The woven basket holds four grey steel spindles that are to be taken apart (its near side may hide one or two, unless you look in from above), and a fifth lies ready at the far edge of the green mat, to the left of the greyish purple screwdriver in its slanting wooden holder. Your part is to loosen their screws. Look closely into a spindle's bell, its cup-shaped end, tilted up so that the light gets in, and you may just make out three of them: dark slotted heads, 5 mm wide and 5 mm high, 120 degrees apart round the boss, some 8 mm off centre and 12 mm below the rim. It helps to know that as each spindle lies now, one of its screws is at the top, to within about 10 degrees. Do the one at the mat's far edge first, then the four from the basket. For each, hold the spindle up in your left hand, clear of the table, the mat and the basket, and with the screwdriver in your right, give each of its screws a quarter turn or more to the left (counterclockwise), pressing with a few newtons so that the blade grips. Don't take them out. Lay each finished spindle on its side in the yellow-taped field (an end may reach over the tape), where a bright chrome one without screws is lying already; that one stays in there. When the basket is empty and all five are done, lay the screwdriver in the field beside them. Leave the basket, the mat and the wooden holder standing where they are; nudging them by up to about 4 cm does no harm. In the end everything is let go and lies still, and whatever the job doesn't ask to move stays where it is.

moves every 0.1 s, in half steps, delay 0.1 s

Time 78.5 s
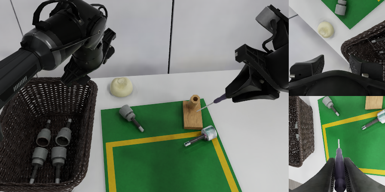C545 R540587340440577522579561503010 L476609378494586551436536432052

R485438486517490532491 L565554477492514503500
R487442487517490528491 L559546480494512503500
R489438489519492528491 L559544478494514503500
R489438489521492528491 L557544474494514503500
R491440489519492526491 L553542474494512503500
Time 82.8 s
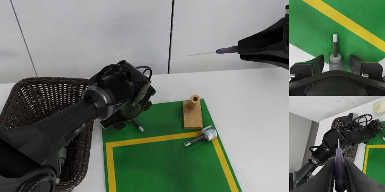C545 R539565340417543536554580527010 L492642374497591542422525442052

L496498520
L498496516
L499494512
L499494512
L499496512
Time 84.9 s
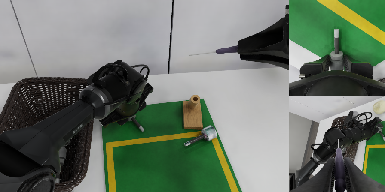C545 R539565340417543536554580527010 L492642377499590544423527443030

L526448461
L537428456
L533416473510508501490
L525412491516518504490
L506428519523528509490
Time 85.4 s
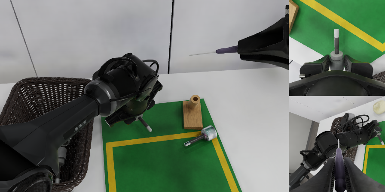C545 R539565340417543536554580527010 L497631370499590545421527445030

L495442542529536511490
L492456551533540512490
L488460555535540514490
L486460553535540514490
L489456549535540514490
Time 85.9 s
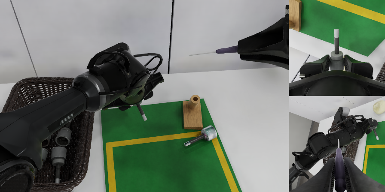C545 R539565340417543536554580527010 L496625377506581558408527472030

L491454541535542514490
L494454538535542514490
L497454532534542516490
L499454528534540516490
L502456522534540516490
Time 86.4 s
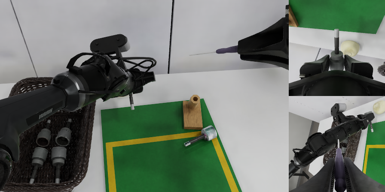C545 R539565340417543536554580527010 L493621384517570569402520503030

L502458516534540516490
R489506495484502500491 L505460511534542516490
R479512492468506500491 L506460505534542516490
R473516491456510499491 L510460499533542514490
R473520493450512497491 L511460493533542514490
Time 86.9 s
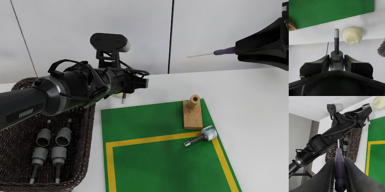C545 R536565338418548531553584513010 L492618385531558575406505534030

R474524497450516495491 L514462485533544512490
R476526501450520495491 L514464479533544512490
R475528505451524493491 L517466472533544512490
R477526510453526493491 L518468466531544511490
R478524514455530491491 L519468458531544507490
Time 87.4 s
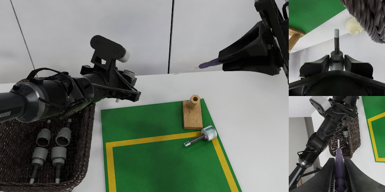C545 R530568335421558522555581482010 L493615381546550574419490557030

R480522518459534491491 L519468452530544505490
R480520520461536490491 L520468442532546505490
R477518524463540490491 L521470436530546503490
R477514528467542490491 L520468428530546501490
R476512532469546491491 L519470422528546499490
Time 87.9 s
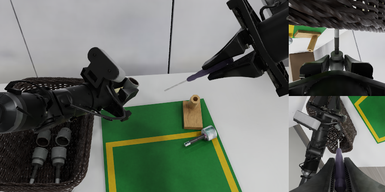C545 R525570332429569515554567449010 L496613369565541564440475576030

R476510538475546491491 L517468417528544497490
R477508542481546494491 L515470421525540495490
R481506544489540495491 L513472433521534494490
R479508546496534496491 L510472445517528494490
R479510548503528494491 L509474453513522493490
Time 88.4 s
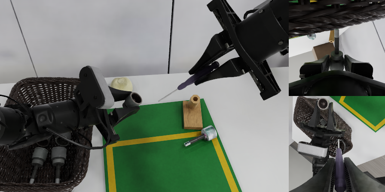C545 R521571331437577512546550427010 L498611356579532551460464584030

R478510550507524493491 L509476459511518493490
R480508554509522495491 L506478464509514495490
R480506554510520497491 L505480470509512495490
R480506552512518499491 L505480474509512495490
R480504550512518499491 L505480476507512495490
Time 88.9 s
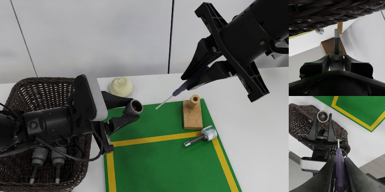C545 R519574330443582510546541421010 L498609349584529545467461586030

R480504552512518499491 L505482474507510495490
R480502552514518500491 L505482476507510495490
R482500550516516502491 L504484482505508494490
R485498549516514504491 L503484488503506494490
R487496549518512504491 L505484490503504494490
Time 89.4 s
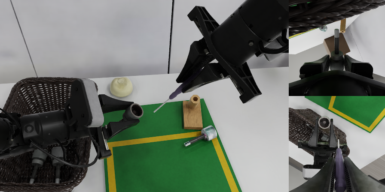C545 R518575331446584510545538419010 L498608347586527543470459586030

R487496549517512506491 L505486492
R487496549517512506491 L505486492
R487496549517512506491 L505486494
R487494549517512506491 L503488494
R487490549519512506491 L502492496
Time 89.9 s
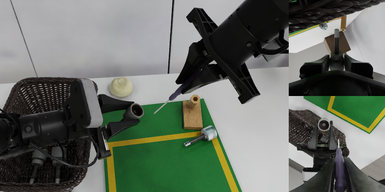C545 R518576331447584509545537419010 L498607346587525542471459586030

R487486547519512508491 L500496498
R489484543519510508491
R490484535515508508491
R493488527513506507491
R496492520510504505491
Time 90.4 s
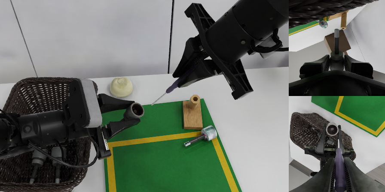C545 R516575335446583516541543420010 L499607346587525542471459586030

R499496512506502503491
hold
hold
hold
hold
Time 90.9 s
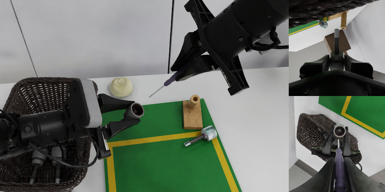C545 R516575337445581519540546421010 L499607346587525542471459586030

R494522499
R490536499
R490546499500500502491
R490534497
R486526498
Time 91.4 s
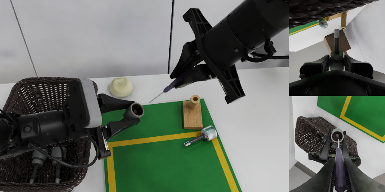C545 R516581338446582520540546421010 L499607346587525542471459586030

R482520500
R480520500
R484516498
R488514499
R488514499
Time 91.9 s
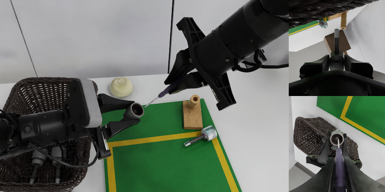C545 R514583338445581521540547421010 L499607346587525542471459586030

R488516501
R488518501
R490516503
R492512501
R492508497
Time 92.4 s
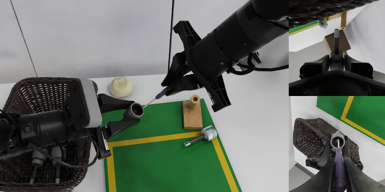C545 R513586340445581520540547421010 L499607346587525542471459586030

R494504495
R494504495
R494504495
R494502495
R494504495
R496504496
hold
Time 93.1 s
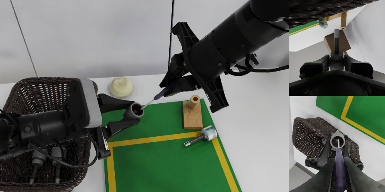C545 R512586339445581520540546421010 L499607346587525542471459586030

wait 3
R500502500
R498504500
R498508500
R496510500
R496510502
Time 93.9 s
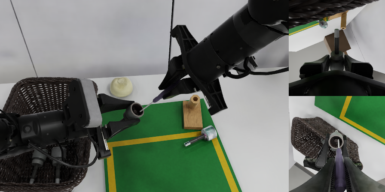C545 R511588339445581519540546420010 L499607346587525542471459586030

R496508502
R498506502
R498504502
hold
hold
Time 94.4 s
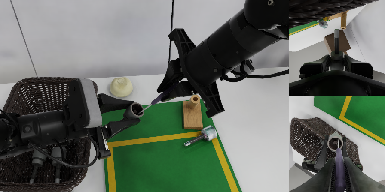C545 R511589339445581519540546420010 L499607346587525542471459586030

hold
hold
R496504500
R494508499
R496508502
R498504500
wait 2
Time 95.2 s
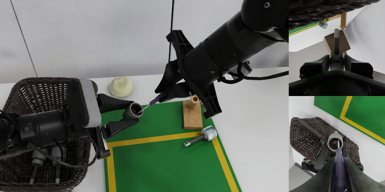C545 R510589339444581520540547421010 L498607346587525542470459586030

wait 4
R498506502
R498508502496498498491
R496510504
R494512503
R494512503 L504494498
R494510503 L504492498
R494510501 L506492499
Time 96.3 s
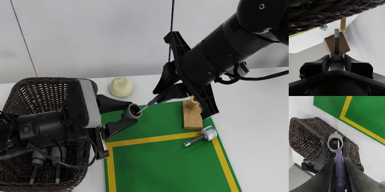C545 R509590340445581519540546421010 L497608347586527543470459586030

R496508502 L506492499
R498508502 L506492497
R498508502 L506490497
R496508500 L506492497
R498506500 L506492497
R498506500 L506490497
R498504500 L506490497
R498506498525458489491 L506492497
R500506498553420480491 L506492499
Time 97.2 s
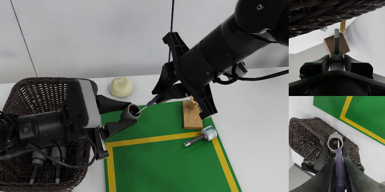C545 R509591340445581519544547423010 L497608347586527543470459586030

R500506498574388472491 L506492499
R502508496580378469491 L506492497
R502508496582376469491 L506494497
R502510496582376469491 L504494496
R502510498582376469491 L504494496
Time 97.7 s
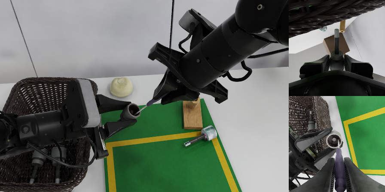C545 R510591341445582518584554510010 L497608347586527543469459586030

R504510498582376469491 L504496496
R504510500582376469491 L504496496
R502510500582376469491 L504496496
R502508500582376469491 L504496498
R502508502582376469491 L504496498
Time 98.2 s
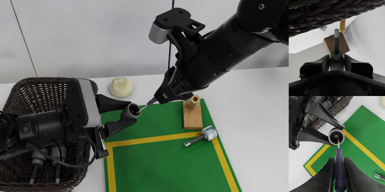C545 R510591341446582519542507591010 L497608347586526543469459586030

R500510500555416478491 L504498498
R500510500528456487491 L502498498
R500510500507486495491
R500510500
R500508500
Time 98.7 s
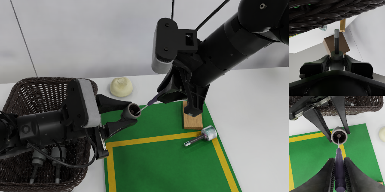C545 R510591342446582519506481598010 L497608347586526543470459586030

R500510500
R500510500
R500510500
R513486493500500500491
R525464489504500500491
R528462487
R525464489 L496502504
R517474494 L489514507497494506490
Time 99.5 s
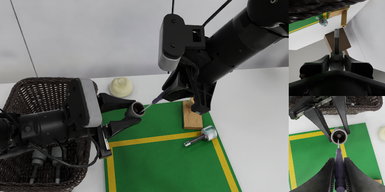C545 R513588340446582519506481598010 L500605345589522540471459586030

R512482497 L485518510495494508490
R510484499 L483520510495494508490
R508484499 L485520510495494508490
R506482499477540512491 L485518510497494508490
R504480500449578521491 L485518508497494506490
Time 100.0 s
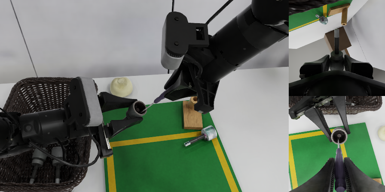C545 R513587340446582519515488598010 L500604345588523541471459586030

R500478502426610530491 L487518509497494506490
R498476504418622533491 L489516505498496504490
R496478502416624533491 L492516503
R494484501416624533491 L494512501
R496490502416622533491 L496510500
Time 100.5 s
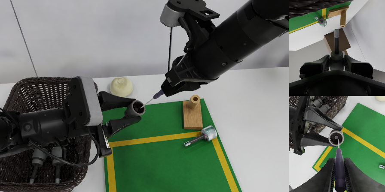C545 R512585340445582519575538554010 L499605346588524542471458586030

R496492502416622533491 L498508500
R496492504416622533491 L498506500
R494490503416624533491 L500506502
R493490505416624533491 L500504500
R495490506416624533491
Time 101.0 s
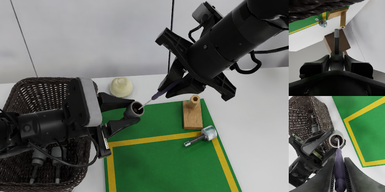C545 R511586340445582518568556453010 L499606346587524542470458586030

R497490506445584522491
R500490504472546513491
R500490504493516505491
R502490504
R501490506
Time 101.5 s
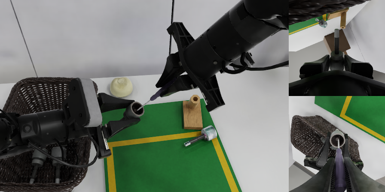C545 R510586339445581518541545420010 L499606346587525542470459586030

R501490506
R502490504
R502490504
R500490504
R500492502
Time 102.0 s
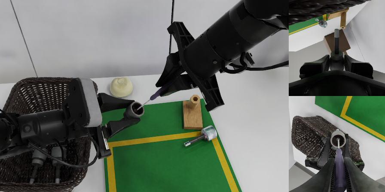C545 R510586340444581518539545420010 L499606346587525542470459586030

R500494502
hold
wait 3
R500498502
R496500504
R496502504
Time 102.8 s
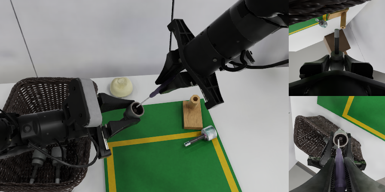C545 R510585340444581519539546420010 L499606346587525542470459586030

R496506504
R494510503
R493512505
R494514503
R494516503
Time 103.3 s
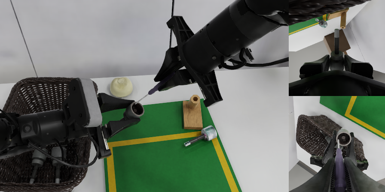C545 R510584341443580521538548421010 L499606346587525542470459586030

R494516503
R496518502
R496516502
R496516502
R496516502
R498514500
R498510500 L500496500
